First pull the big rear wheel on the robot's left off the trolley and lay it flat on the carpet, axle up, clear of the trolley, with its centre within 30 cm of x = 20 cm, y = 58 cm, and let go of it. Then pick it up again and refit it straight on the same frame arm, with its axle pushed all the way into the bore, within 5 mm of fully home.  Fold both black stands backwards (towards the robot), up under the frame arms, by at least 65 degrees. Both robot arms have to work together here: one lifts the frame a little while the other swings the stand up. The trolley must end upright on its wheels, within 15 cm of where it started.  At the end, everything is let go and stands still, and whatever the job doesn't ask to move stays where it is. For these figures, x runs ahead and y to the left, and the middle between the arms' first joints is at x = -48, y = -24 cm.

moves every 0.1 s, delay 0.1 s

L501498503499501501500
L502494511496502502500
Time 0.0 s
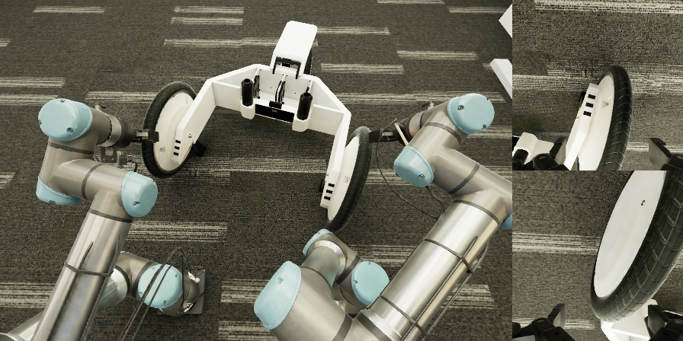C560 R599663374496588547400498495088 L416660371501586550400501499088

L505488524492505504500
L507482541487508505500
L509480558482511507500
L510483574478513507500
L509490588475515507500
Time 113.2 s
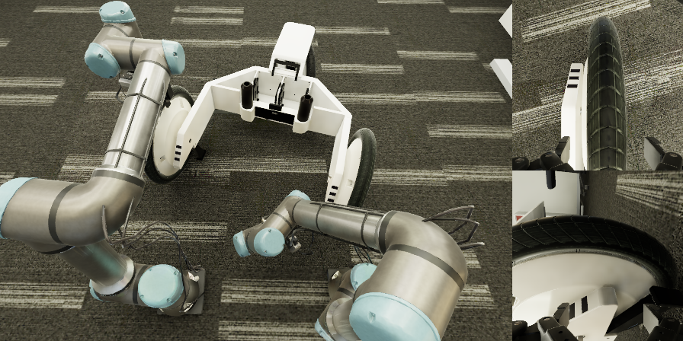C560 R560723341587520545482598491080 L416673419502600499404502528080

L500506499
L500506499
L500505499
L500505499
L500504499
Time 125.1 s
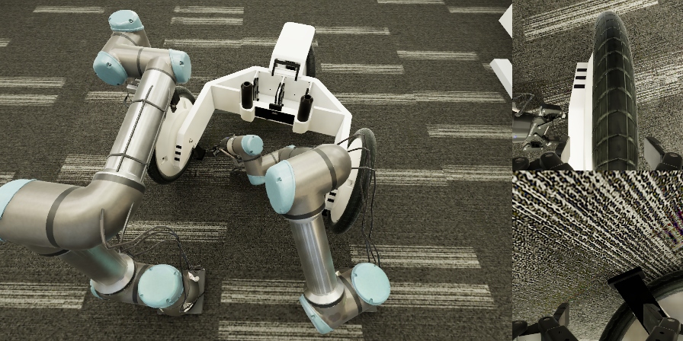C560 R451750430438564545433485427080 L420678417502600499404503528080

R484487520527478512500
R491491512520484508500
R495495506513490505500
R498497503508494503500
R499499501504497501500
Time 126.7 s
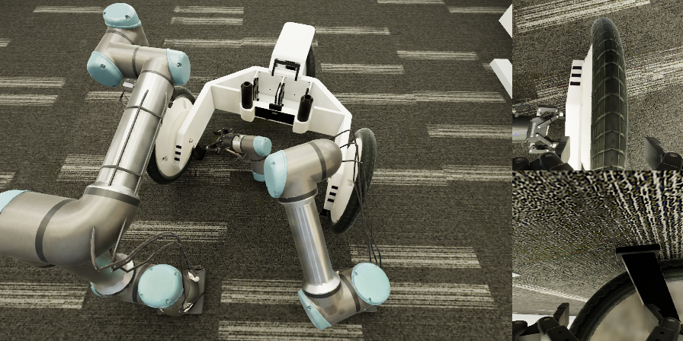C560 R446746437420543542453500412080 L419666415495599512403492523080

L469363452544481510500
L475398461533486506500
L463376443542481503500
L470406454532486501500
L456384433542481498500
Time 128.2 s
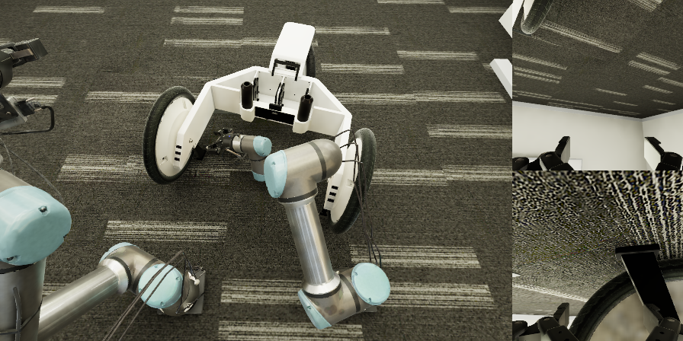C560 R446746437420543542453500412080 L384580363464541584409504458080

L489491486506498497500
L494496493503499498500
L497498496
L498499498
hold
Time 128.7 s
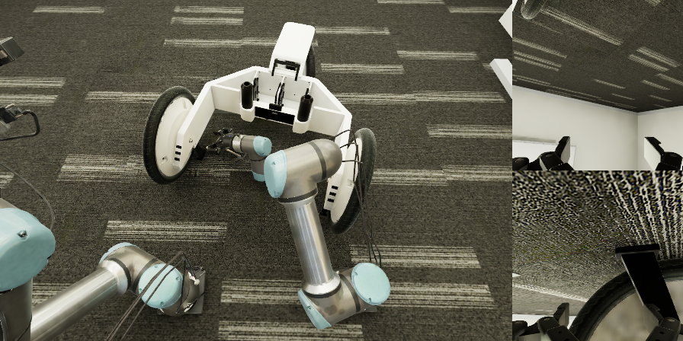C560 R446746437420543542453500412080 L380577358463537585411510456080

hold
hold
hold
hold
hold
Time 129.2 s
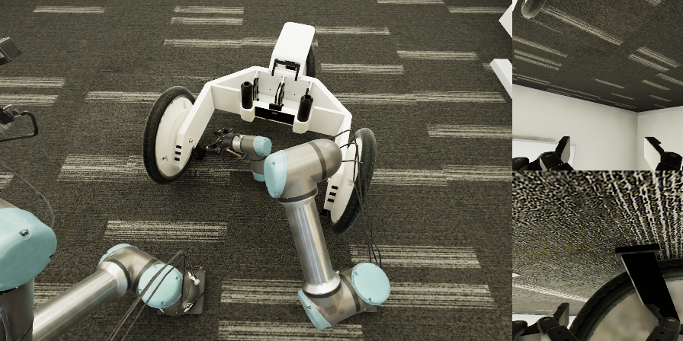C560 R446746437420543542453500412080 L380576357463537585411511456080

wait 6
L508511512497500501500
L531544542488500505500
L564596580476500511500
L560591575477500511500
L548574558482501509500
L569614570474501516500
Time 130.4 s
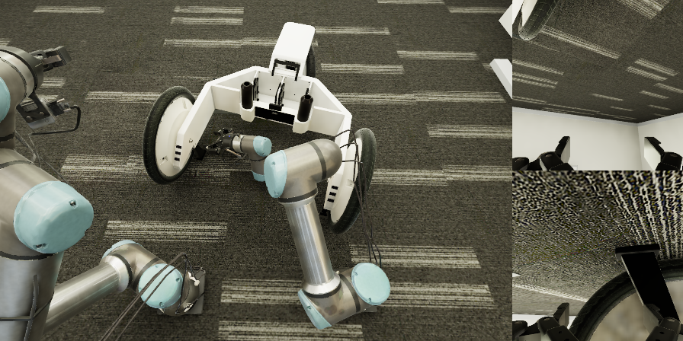C560 R446746437420543542453500412080 L390592372461546579410499456080

L555592552479501513500
L584654566468501524500
L567627549474500521500
L551599535481500517500
L564642530475501528500
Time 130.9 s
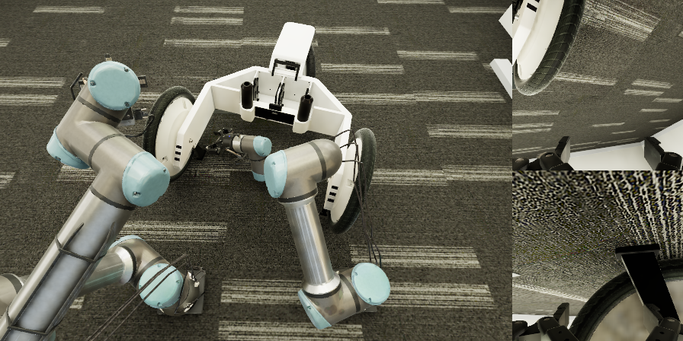C560 R446746437420543542453500412080 L410626391452559566412473460080

L549612520480501522500
L563666512473503538500
L547632505478503531500
L533600500484503524500
L531624487482506535500
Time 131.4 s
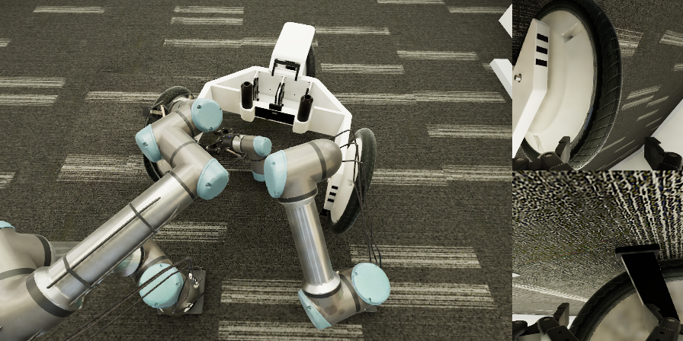C560 R446746437420543542453500412080 L427665398437558552424442472080

L525644473480510547500
L519623474483510542500
L508625464483514550500
L496607460486517551500
L489590461488518549500
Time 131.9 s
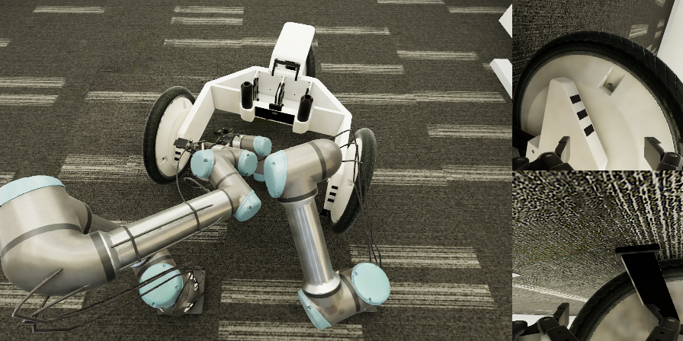C560 R446746437420543542453500412080 L434703392421538549453412492080

L486566467491516540500
L488541478494511528500
L491522487496507516500
L495511493498504509500
L497505497499502504500
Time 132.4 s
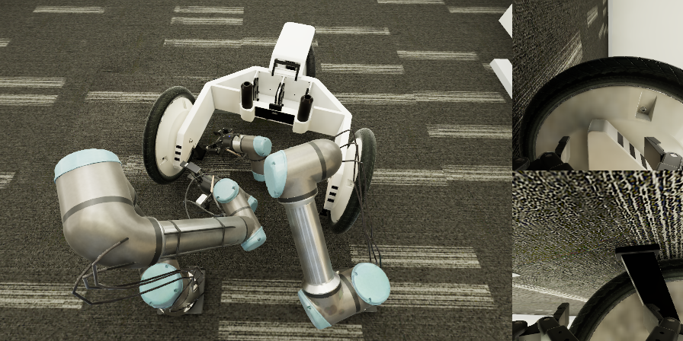C560 R446746437420543542453500412080 L432722383419513557488401506080

L498503498
L499501499
hold
hold
hold
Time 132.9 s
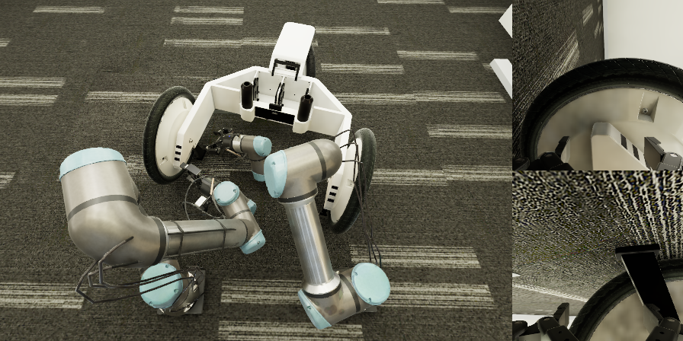C560 R446746437420543542453500412080 L431723382420511559491401507080

hold
R500500500500500501460 L497499505500499500488
R500500500500500501460 L494499510500499500488
R500500500500500500460 L491498515500500500488
L492499515
R501500501500500500460 L491498517500500500493
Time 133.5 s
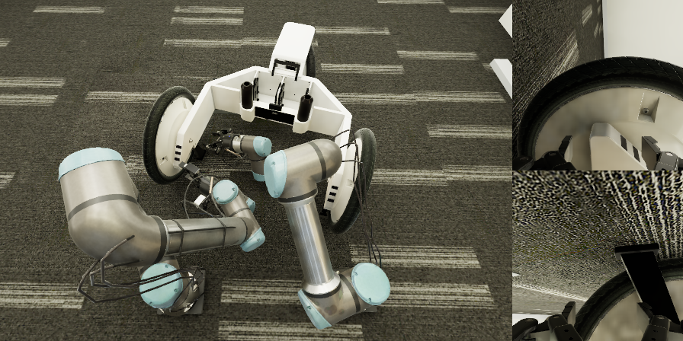C560 R446746436420542542453500411061 L430723384419511558491401507072

R501500501500500500460 L490498518
R500500501500500500461 L491497517
R500500500500500500461 L491497518
R500501500500500500469 L491496517
R500501500500500500483 L493497514
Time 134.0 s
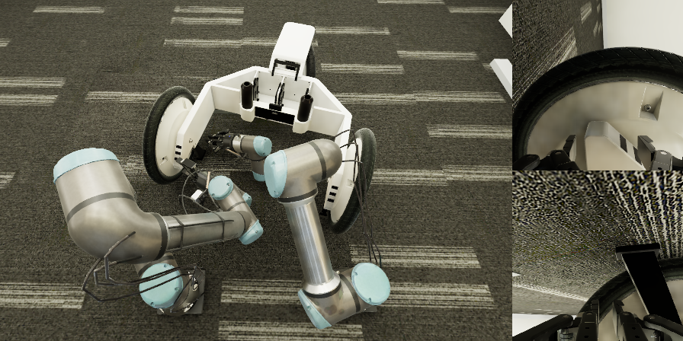C560 R446746437420542542453500412011 L427722389419511558491401507068

L494497511
L495498509
R497501501 L497499507
R494502503 L498499505
R492504504 L499499504
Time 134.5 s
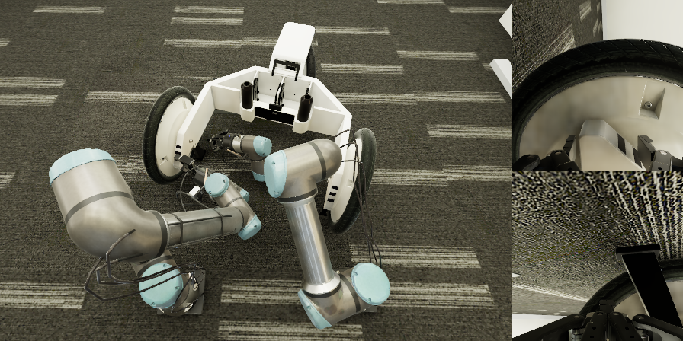C560 R446747437420542542453500412001 L425721392419511558491401507068

R490504504 L500499503
R490505503 L500499502500500499495
R490505503 L500499502500500499495
R491505502500499500500 L501499501500500499495
R492505502
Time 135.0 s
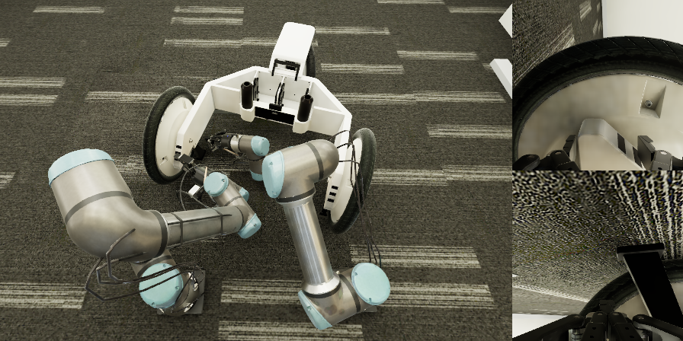C560 R443748438420542542453500412001 L424721393419511558491401507067

R492505501
R493504501
R493504501
R494503500
R495503500500499500500
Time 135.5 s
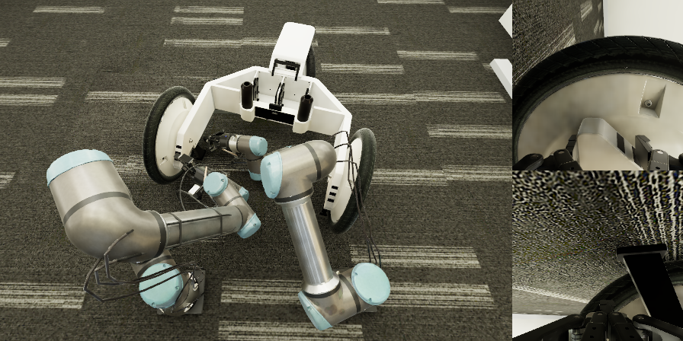C560 R441749439419542542454500411001 L424721393419512558491401507064

R495503500
R495503500
R495503500
R496503500
R496502500
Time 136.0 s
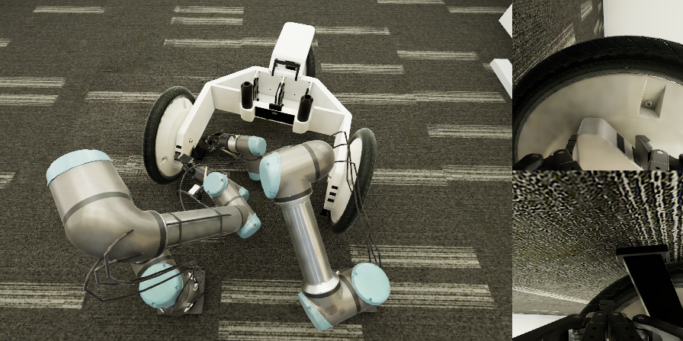C560 R440750439419542541455500411001 L424721393419512558490401507064

R496502500499499500500 L500499500
R496502500
R495502500
R496502499
R497502499 L500499500500500501495
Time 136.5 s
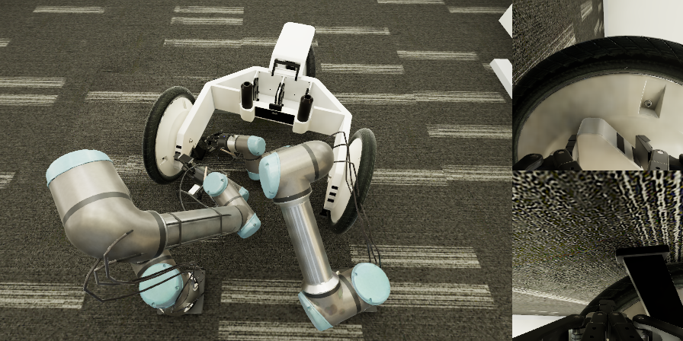C560 R439751439419542541455500411001 L424721393419512558490401507064

R497501499 L500499500500500501495
R498501499 L500499500500500501491
L501499501500500500491
L501499501500501500460
L501498501500501500460
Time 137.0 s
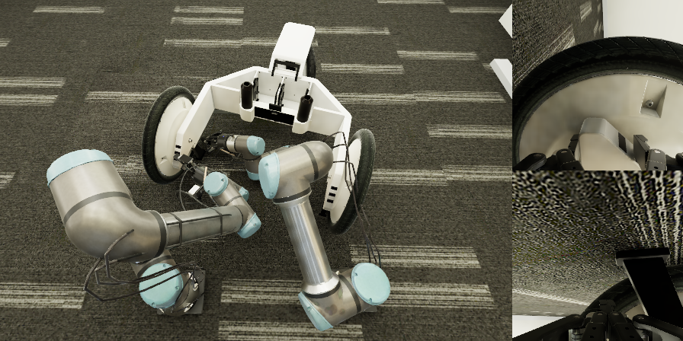C560 R439751439419542540455500411001 L424721392419512558491401507060

L501498501500501500460
L501497501500501501460
L501497501
L501497501
L501497501
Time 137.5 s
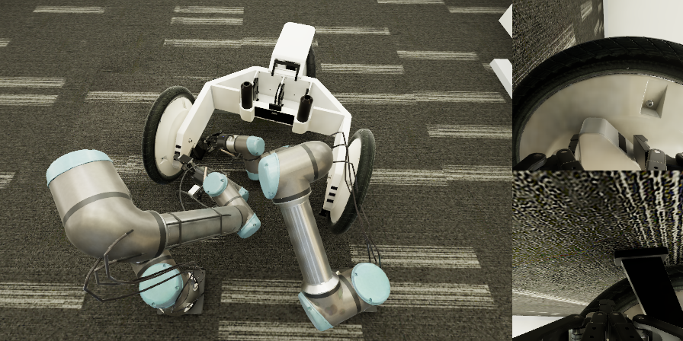C560 R438751439419542540455499410001 L424721393419512558491401507060

L501498501
L501498501
L501499501
L501499501
L501499501
L501499501
L501499501
L501499501
hold
L503493501
L506483501
L508477501
L507479501
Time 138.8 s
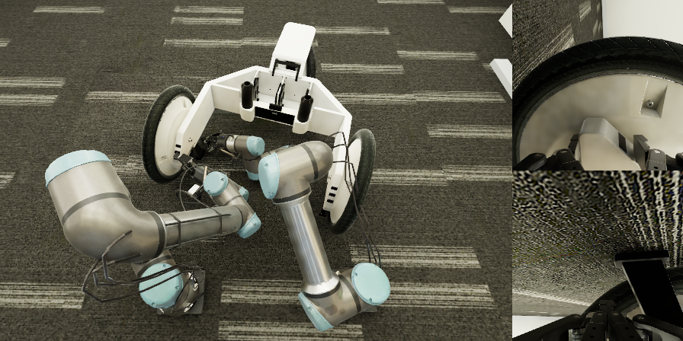C560 R438751439419542540455499410001 L424720393419511558491401507060

L506485501
L504491501
L502495501
L502497501
L501498501
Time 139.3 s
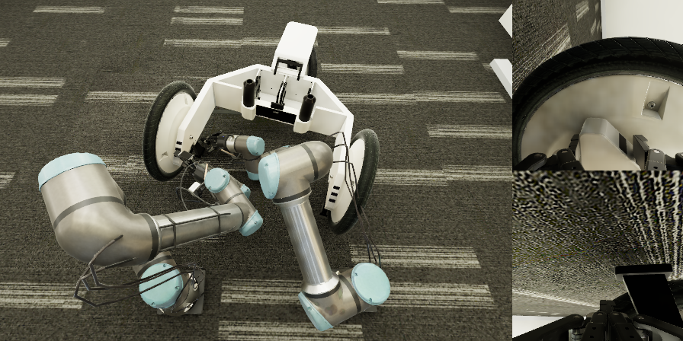C560 R438751439419542540455499410001 L426716393419511558491401507060

L501498501
L501498501
L501498501
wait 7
R499502497500498500500
R498505493500496500500
R497506490500494500500
R497508489500494500500
R496509488500494500500
R496509488500494500500
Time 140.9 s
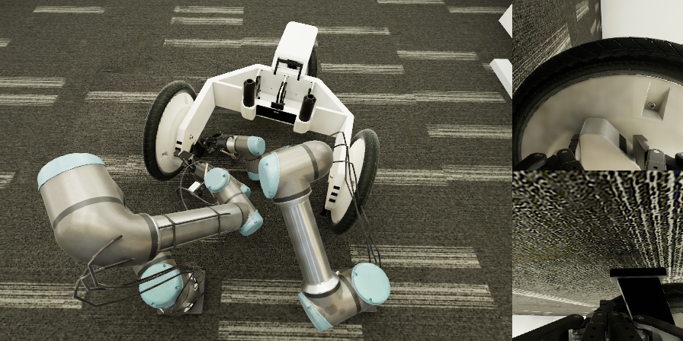C560 R438752437417542537459500409001 L426715393419511558491401507059

R496509487500493500500
R496509486500493500500
R495509482500491500500
R493511478499490500500
R493510480499492500500 L502499501
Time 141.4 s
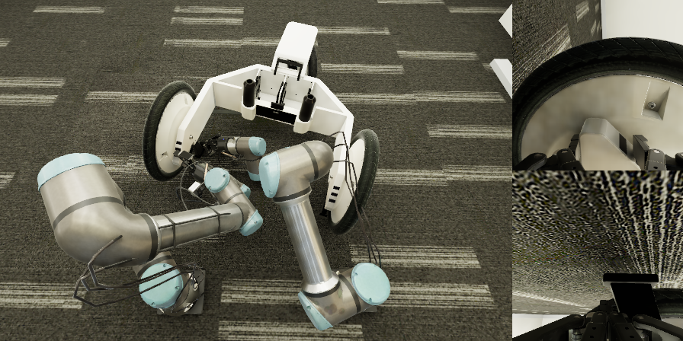C560 R437753434415541532465501406000 L426715393419511558491401507060

R492509479499491500500 L502499502
R492509478499491500500 L502499502
R491508475499489499500 L502499502
R491508473498488500500 L502499502
R490506472498488500500 L502499502
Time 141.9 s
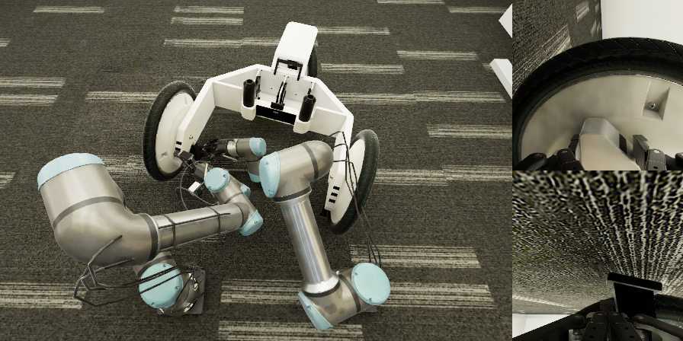C560 R436755429412541524474501404000 L426715393419512558491401507060

R490505471498488500500 L502499502
R490503471499488500500 L502498502
R490501471499488500500 L502497503
R489498470499487500500 L502497503
R489497470499487500500 L502497504
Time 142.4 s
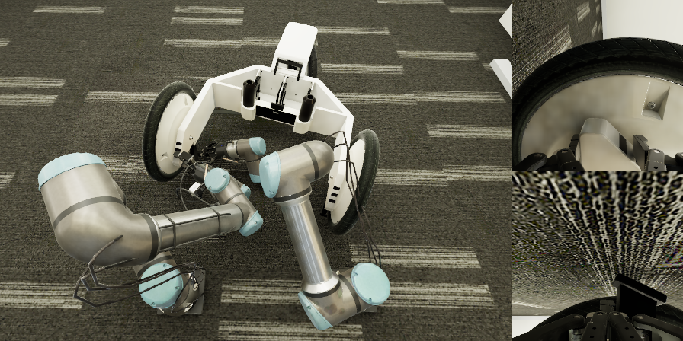C560 R434756422410542514485500401000 L426716392419512557491401507060

R489495470499487500500 L502497504
R490494470500487500500 L502497504
R490492470500488500500 L502498503
R490491471500488500500 L502498503
R492492477499490501500 L502498503
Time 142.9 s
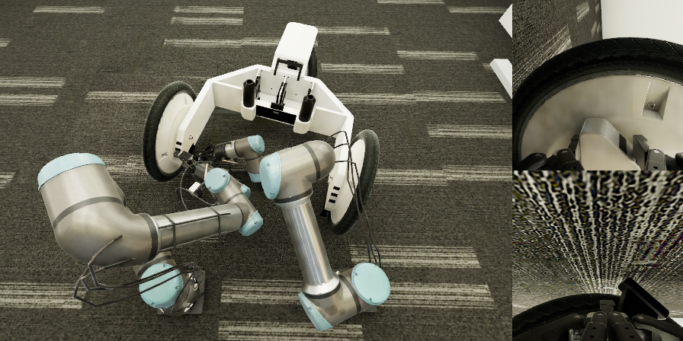C560 R432755415410543503497500400000 L426716392419512558491401507060

R491491477499490501500 L502498503
R491489477499490501500 L502498503
R491487476499489501500 L502498503
R490485475500488501500 L502498503
R490484476500488501500 L502498502
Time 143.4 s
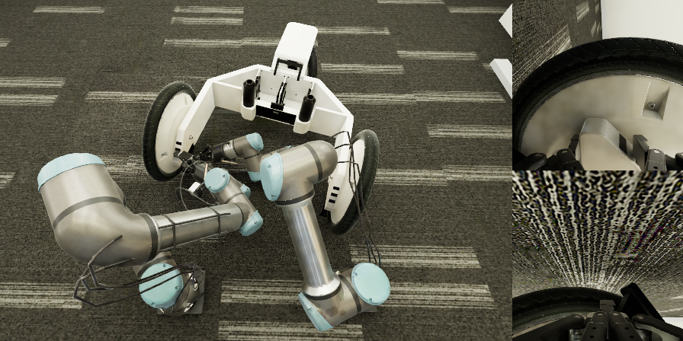C560 R430753409410543494507500400000 L426716392419512558491401507060

R490482476500488501500 L502498502
R490481477500488501500 L502498502
R491480477500487501500 L502499502
R492483482500490501500 L503499502
R493487486500493501500 L503499502
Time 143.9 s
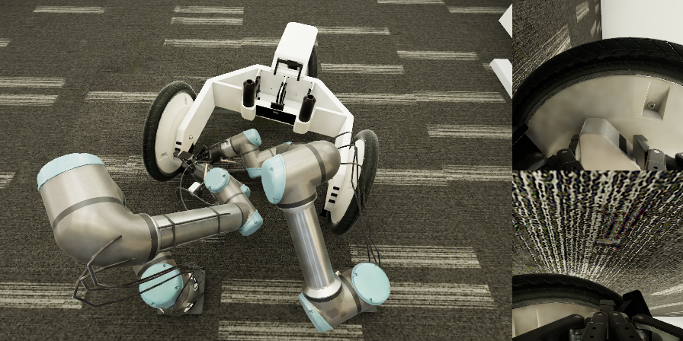C560 R429749403411543484518500402000 L425715392419511558491401507060

R495490490500496501500 L503499502
R495493493 L502499502
R496494494 L502499503
R496494495 L502499503
R496494495 L502499503
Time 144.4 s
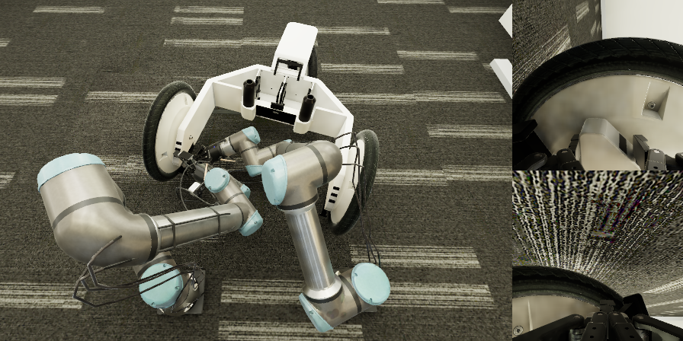C560 R428747402412543480522500402000 L425715392419511558491401507060

R496494495 L502499503
R496495495 L503499502
R496495495 L503499502
R496495495 L503499502
R496495495 L502499502
R496495496 L502499502
R496495496 L502499502
R496495496 L502499502
R496495495 L503499502
R508494501500501501500 L503499502
R529492510500505501500 L503499502
R541490514500508501500 L502499502
R538492515500507501500 L502499502
R528495511500506500500
R516497506500503500500
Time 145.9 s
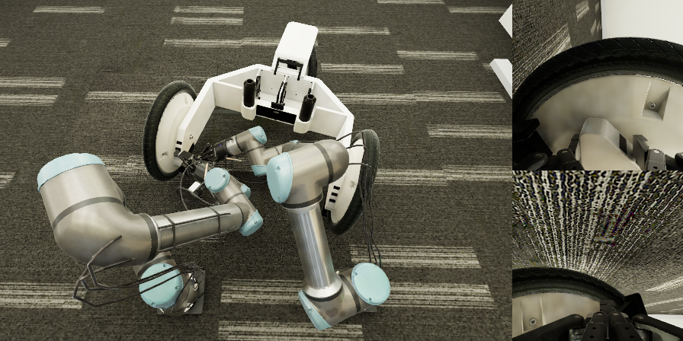C560 R435745404411542484517500402001 L426715393419511558491401507059

R508498503
R504499502
R502499501
hold
hold
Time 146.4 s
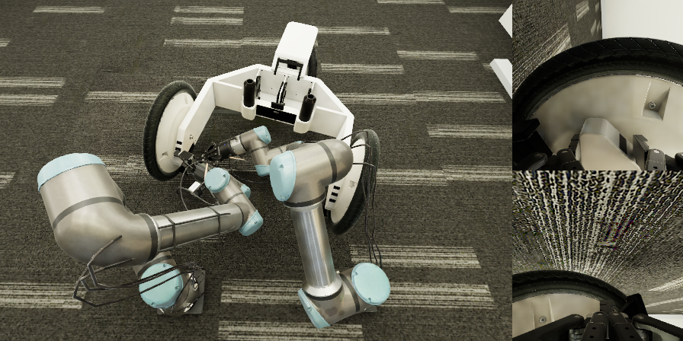C560 R438744405410542486515500401001 L426715393419511558491401507059

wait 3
L499507501
L495520501
L493527500
L493525500
L495518500
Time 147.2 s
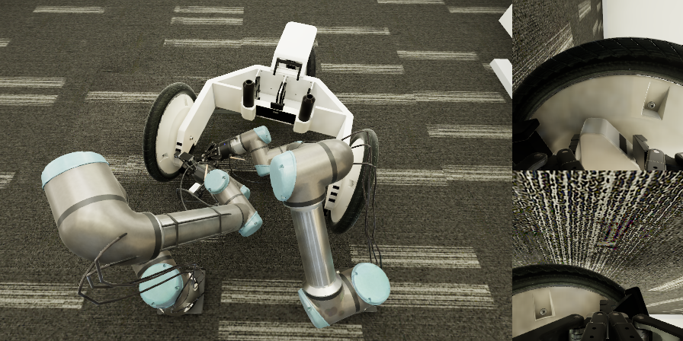C560 R438744405410542486515500401001 L425719393419512558490401507059

L497510500
L499505500
L499503500
hold
hold
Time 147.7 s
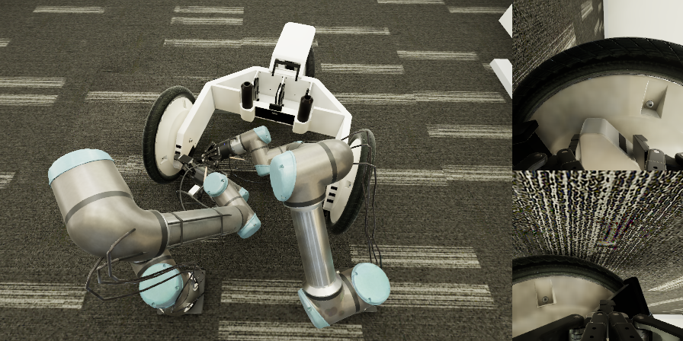C560 R438744405410542486515500401001 L424722393420512558490401507059

hold
hold
hold
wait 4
L499501499500499500521
L499501499500499500521
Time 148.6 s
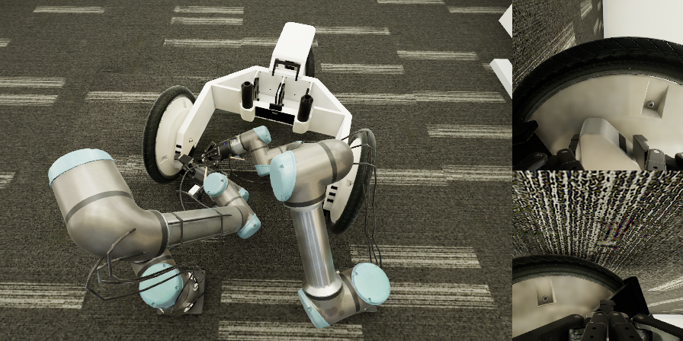C560 R438744405410542486515500401001 L425722393420511559491401507059

L499501499500499500521
L499501499500499500521
L499501499500500500521
L499501499500500500507
L500501499
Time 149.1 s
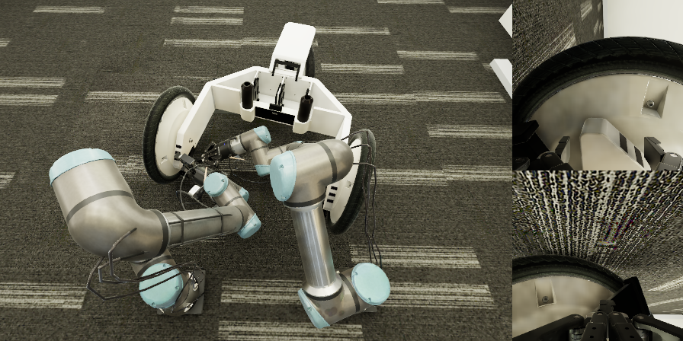C560 R438744405410542486515500401001 L424722393420511558491401507080

L500501499
L500501499
L500500500
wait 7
L507501489
L520502468
L526501457
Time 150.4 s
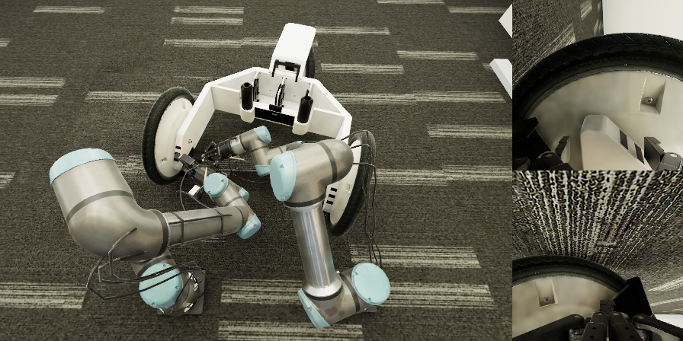C560 R438744405410542486515500401001 L425722392420511558491401507080

L522500462
L515499472
L508499484
L504499491
L502500496
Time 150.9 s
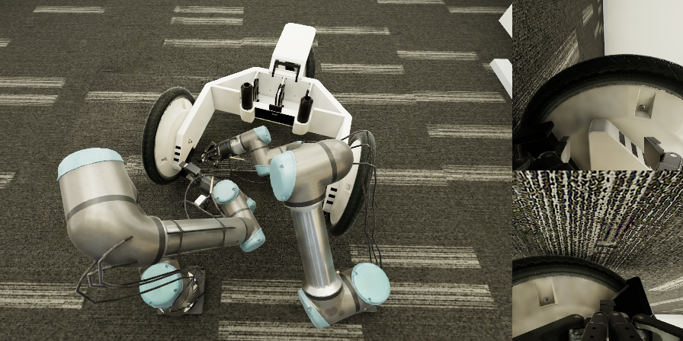C560 R438744405410542486515500401001 L431722383420511558491401507080

L501500498
hold
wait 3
R503497497 L499502495
R505494495 L499503491
R507491493 L499504488
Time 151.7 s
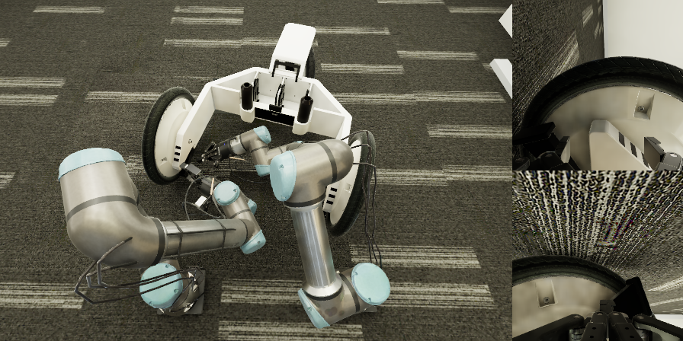C560 R438744405410542486515500401001 L431722382420511558491401507080

R508488492 L500505486
R508488492 L500505486
R508489492 L500505486
R507490494 L500504489
R506491495500500500540 L500503490
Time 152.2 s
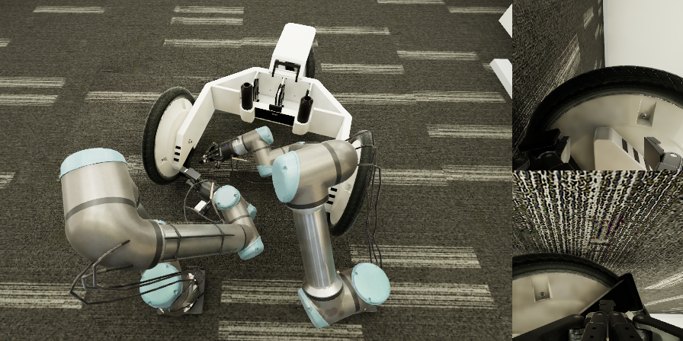C560 R441742403410542486515500401001 L431724378420511558491401507080

R505491495500500500540 L500503491
R505492495500500500540 L500503491
R505492495500500500540 L500503492
R505493496500500500528 L500503492
R504493496501500500513 L500502493
